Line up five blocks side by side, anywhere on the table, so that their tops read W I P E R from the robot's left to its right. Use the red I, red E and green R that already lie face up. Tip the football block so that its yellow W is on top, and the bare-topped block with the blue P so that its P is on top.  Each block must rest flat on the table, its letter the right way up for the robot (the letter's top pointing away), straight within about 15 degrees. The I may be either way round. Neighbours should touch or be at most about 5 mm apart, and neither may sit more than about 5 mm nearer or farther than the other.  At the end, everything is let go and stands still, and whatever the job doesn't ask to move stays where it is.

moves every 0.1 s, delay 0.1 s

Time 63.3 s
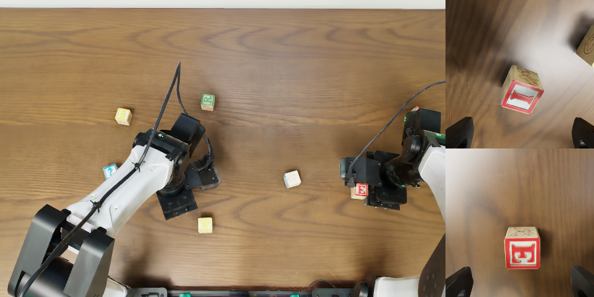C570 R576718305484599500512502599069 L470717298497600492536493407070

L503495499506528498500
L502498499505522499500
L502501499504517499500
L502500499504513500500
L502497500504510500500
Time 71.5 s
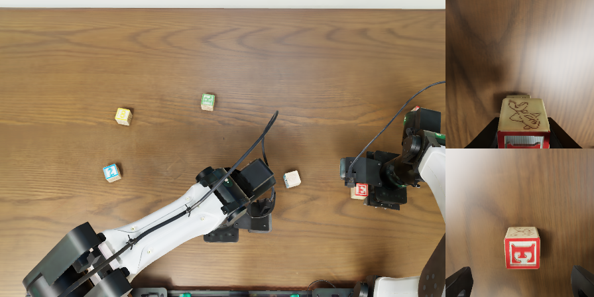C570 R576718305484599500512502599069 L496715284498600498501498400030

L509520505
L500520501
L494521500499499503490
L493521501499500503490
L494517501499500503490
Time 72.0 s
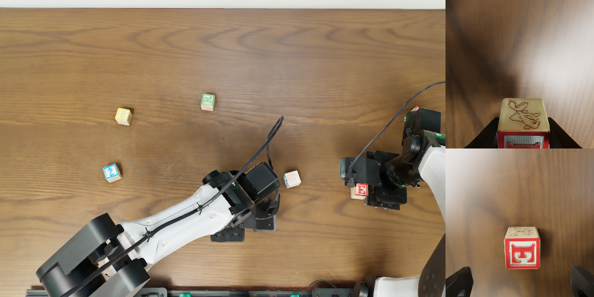C570 R576718305484599500512502599069 L499721285501600500503500400030

L493514502499500503490
L492513503
L491514503
L492513502499500503490
L491512502499500503490
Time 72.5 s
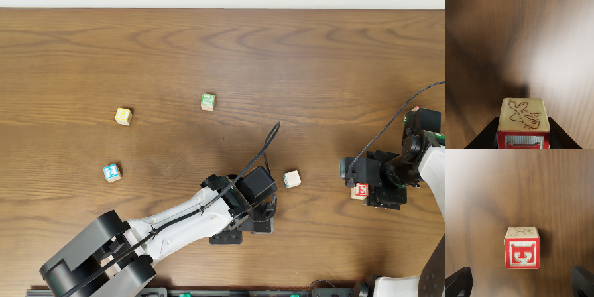C570 R576718305484599500512502599069 L498725284500600500503500400030

L491512503
L492510504
L493508505
L495507505
L495507505
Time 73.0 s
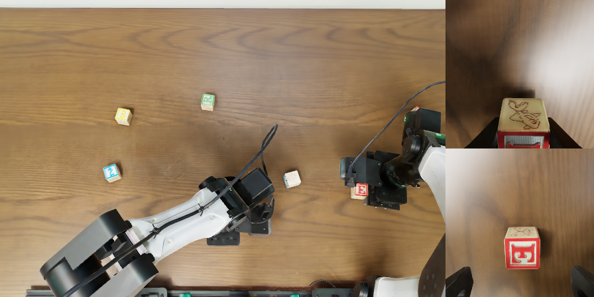C570 R576718305484599500512502599069 L496726284500600499503499400030

L495507504
L495507504
L495505503
L497503503
L498501502
L499501502
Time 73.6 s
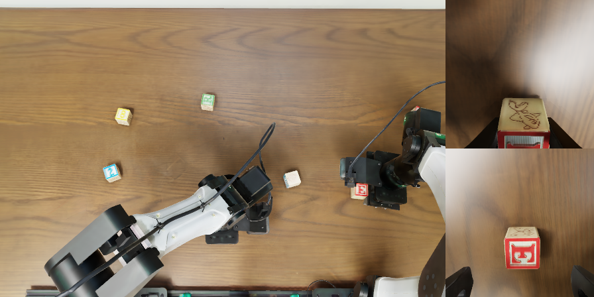C570 R576718305484599500512502599069 L495728284498600498503498400030

hold
hold
hold
hold
hold
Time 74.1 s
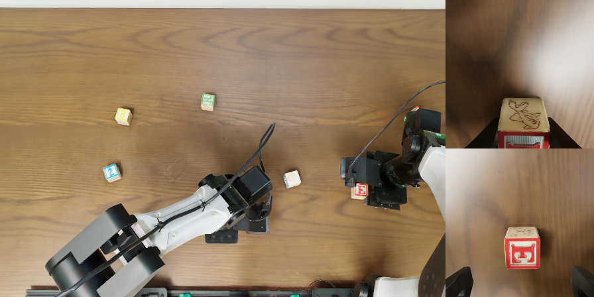C570 R576718305484599500512502599069 L495728285498600499503499400030

L500499500500500500540
L500499500500500500540
L500499500500500500525
hold
hold
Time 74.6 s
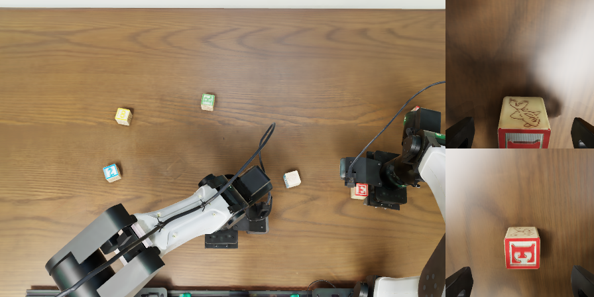C570 R576718305484599500512502599069 L495728285498600499503499400070

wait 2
L503485502500500498500
L505472504501499496500
L514465510503498487500
L525461516506497477500
L530469517505497472500
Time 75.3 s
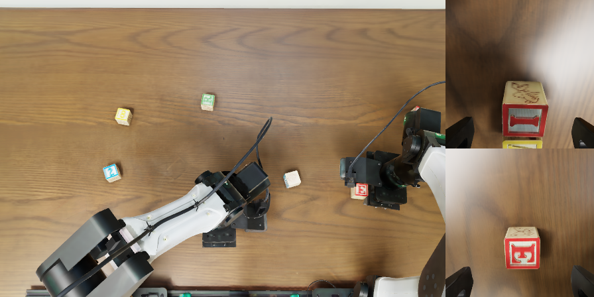C570 R576718305484599500512502599069 L495722287503600501505500400070

L532478515503497471500
L529488509500498473500
L526494504498499475500
L527494504499499474500
L527493505499498473500
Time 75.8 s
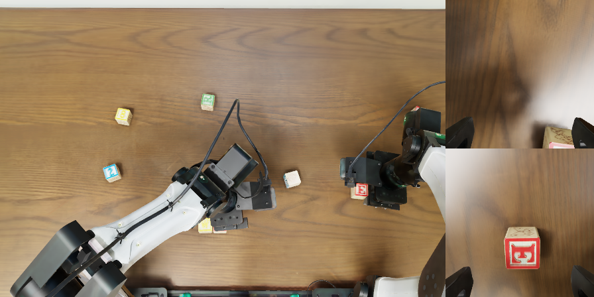C570 R576718305484599500512502599069 L506718296535593510511506401070

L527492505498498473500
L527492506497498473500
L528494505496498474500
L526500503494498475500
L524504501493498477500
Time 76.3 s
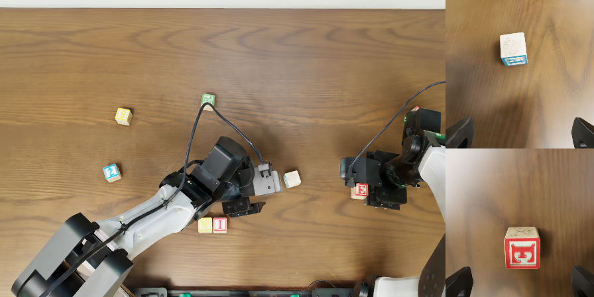C570 R576718305484599500512502599069 L518714305566573520518511402070

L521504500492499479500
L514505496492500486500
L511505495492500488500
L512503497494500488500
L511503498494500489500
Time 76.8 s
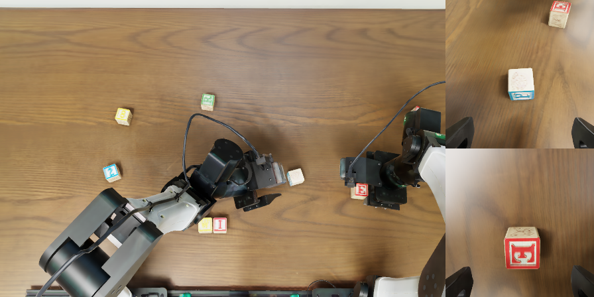C570 R576718305484599500512502599069 L526714309581554523523507403070

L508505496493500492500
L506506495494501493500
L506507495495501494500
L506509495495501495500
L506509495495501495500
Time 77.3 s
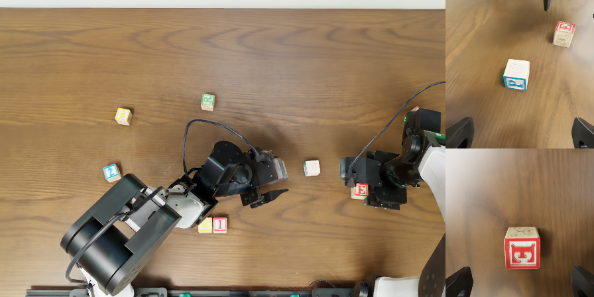C570 R576718305484599500512502599069 L530715311586545524526504403070

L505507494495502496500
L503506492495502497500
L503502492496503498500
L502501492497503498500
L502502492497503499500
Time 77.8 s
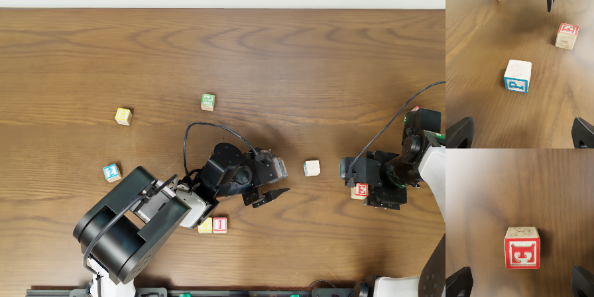C570 R576718305484599500512502599069 L531717312587543525527502404070

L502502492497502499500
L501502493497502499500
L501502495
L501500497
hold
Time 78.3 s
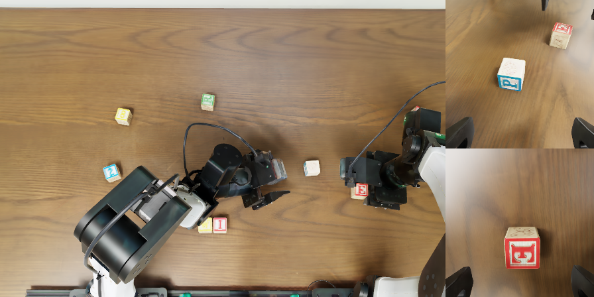C570 R576718305484599500512502599069 L531718310588543522525498403070

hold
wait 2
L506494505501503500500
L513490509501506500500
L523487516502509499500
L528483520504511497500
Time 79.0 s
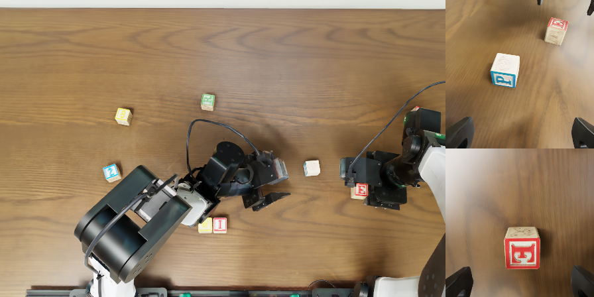C570 R576718305484599500512502599069 L532718310588545517522495403070

L521489515504509498500
L517492512504508498500
L516494513504507499500
L516494514504506499500
L514493513504505498500
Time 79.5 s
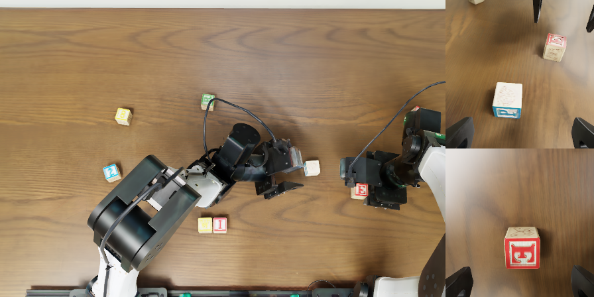C570 R576718305484599500512502599069 L540717314589544509512495401070

L511493511504504498500
L509496509503504499500
L508499509503503499500
L509500510503503499500
L508500509503503499500
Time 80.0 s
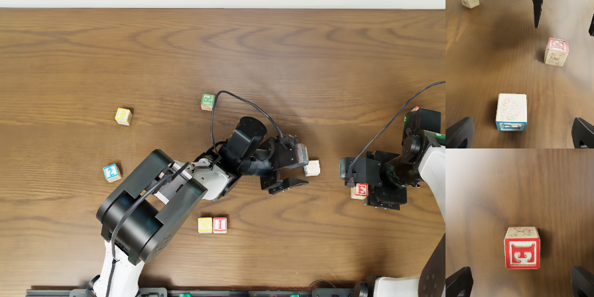C570 R576718305484599500512502599069 L543717316590544505508495400070

L507497509504502499500
L505495507504502499500
L505494507503501499500
L504495507503501499500
L504495507503501499500
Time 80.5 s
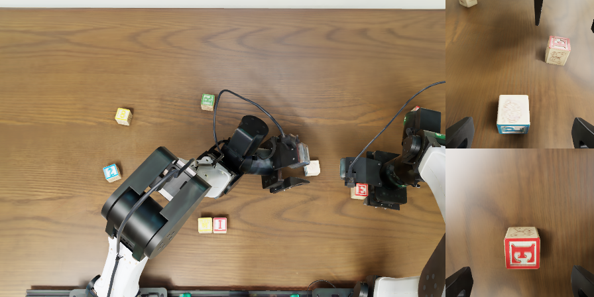C570 R576718305484599500512502599069 L544718316590544504506496400070

L504495507
L503495506
L501498504
L500500502
hold
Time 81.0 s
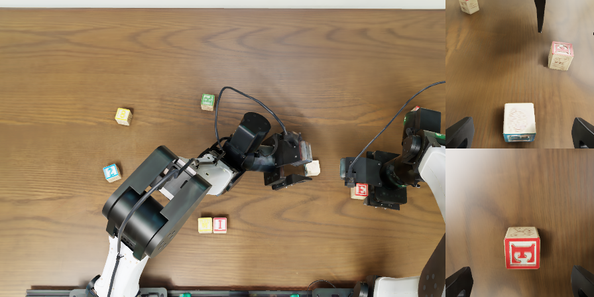C570 R576718305484599500512502599069 L545717318590543504505498400070

hold
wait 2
L506507500500499500500
L511514500
L514518499499498500500
L511515499499497501500
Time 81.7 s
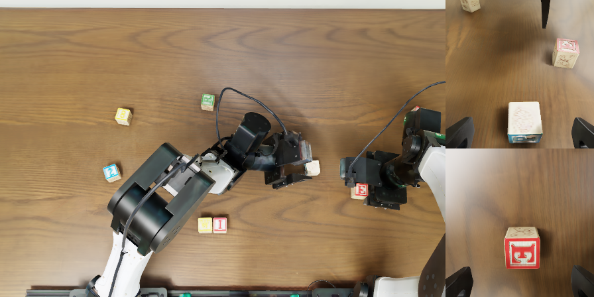C570 R576718305484599500512502599069 L546721319591542505506499400070

L511511498
L511508498
L510508499
L509509498
L508507497
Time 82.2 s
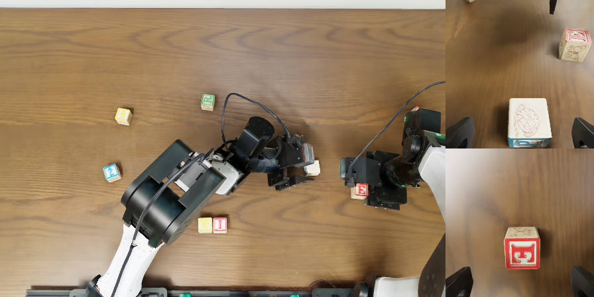C570 R576718305484599500512502599069 L548725319590543505507498400070

L508507498
L508507498
L507506498
L506503497
L506501497
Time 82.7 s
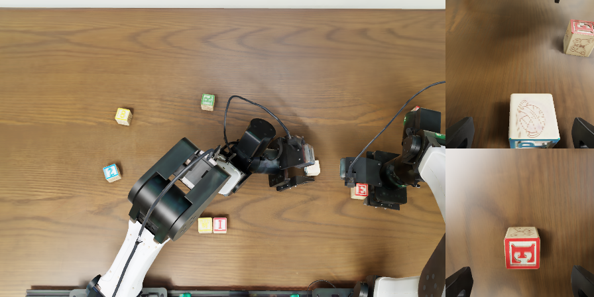C570 R576718305484599500512502599069 L549728320590543505507498400070

L506499497
L506500496
L506500496
L504501497
L502501499
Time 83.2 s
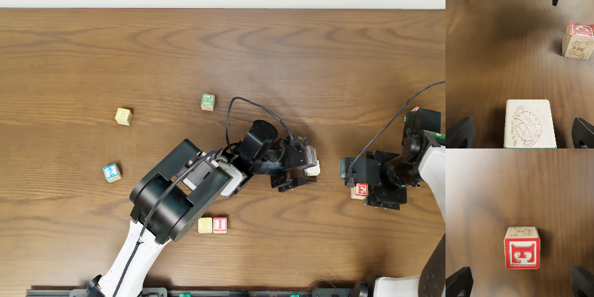C570 R576718305484599500512502599069 L550728319590543506507499400070

hold
hold
hold
hold
L500500499500500500460
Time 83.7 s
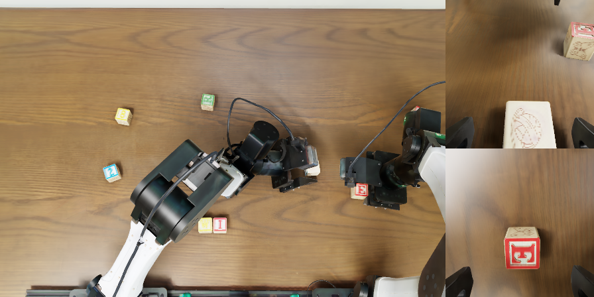C570 R576718305484599500512502599069 L550728319590543507508498400070

L500500499500500500460
L500500499500500500471
L499501499500500500489
L499501499500500500491
L499501499499500500491
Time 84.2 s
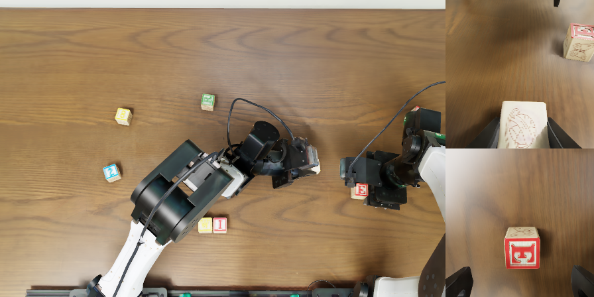C570 R576718305484599500512502599069 L550728319590543507508499400030

L499502499499500500491
L500488500499500501490
L501474501500501502490
L501467501500501507490
L502463503502501511490
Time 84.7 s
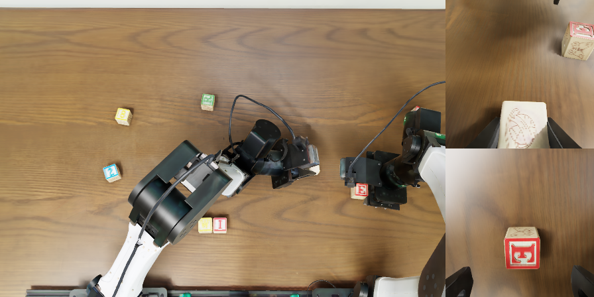C570 R576718305484599500512502599069 L549727318587549503509492401030

L502460504506501513490
L501456506510502513490
L495456505511503514490
L490459504511503515490
L486465501511503517490
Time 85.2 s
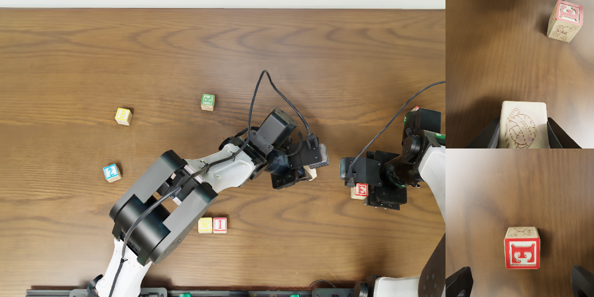C570 R576718305484599500512502599069 L545723314571570498509488401030

L485468500511503518490
L483472499511504518490
L482473499510504518490
L480475499509503519490
L479476499509503519490
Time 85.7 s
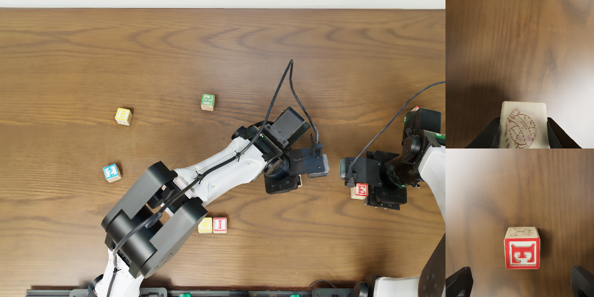C570 R576718305484599500512502599069 L534720308540591494508490401030

L479477498509503519490
L477478497508503519490
L476480496508503519490
L474482496507503520490
L471484494506503521490
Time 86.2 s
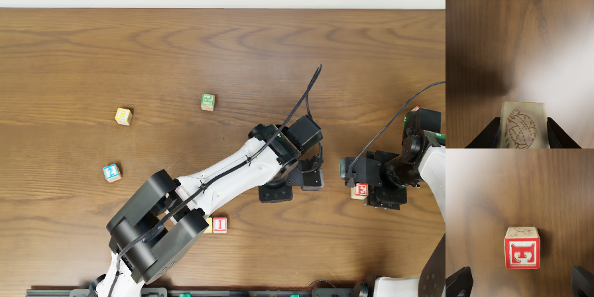C570 R576718305484599500512502599069 L524718302512599494506494400030

L470486493506502521490
L469490492505502520490
L468492490505501519490
L467493490504500518490
L464494487504500518490
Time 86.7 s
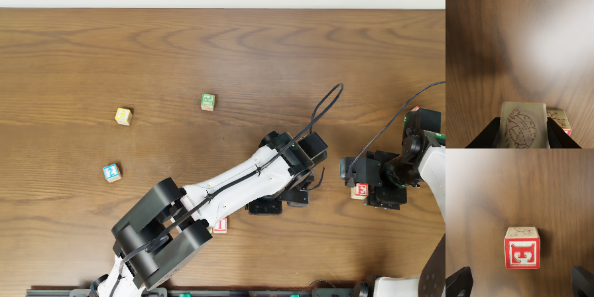C570 R576718305484599500512502599069 L512715296483598496503496400030

L461496484503500517490
L462494484503500514490
L472491490503500509490
R500496500499500496500 L476488492504500505490
R499493500499500493500 L478488492503500504490
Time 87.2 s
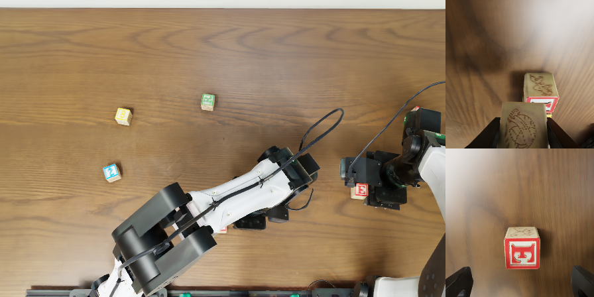C570 R576718305484599500512502599069 L500717289463593495503496400030

R501491502499501490500 L479489491503500504490
R502490502499501489500 L482490492502500503490
R504491504500502491500 L485491494
R505494505501502492500 L487492495
R505496505501501492500 L487494495
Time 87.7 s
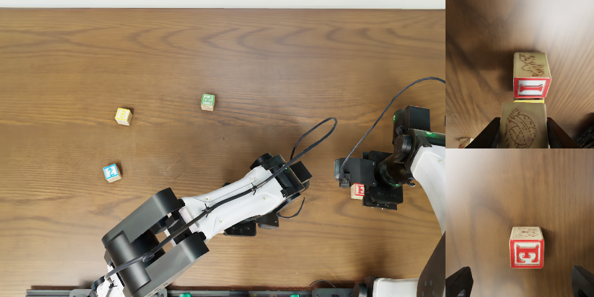C570 R575717304491600498511503599069 L494716286459591496504497400030

R503499505501501492500 L488495496
R503500505501501492500 L489496497
R503502503501501492500 L490496497503500500490
R504502503500501493500 L491495498
R503502500500501495500 L494494499
